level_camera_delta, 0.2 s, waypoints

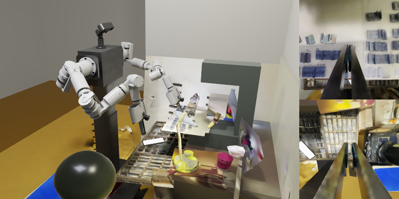R -35 700 1362, 19 98 -8, -35 0 -94, 8. L 224 716 1690, 42 89 -16, -34 -1 -94, 1. Camera 742, 0 34 94, 100 0 0

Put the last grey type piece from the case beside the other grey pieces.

R501499502500499500498 L501504500500500500499
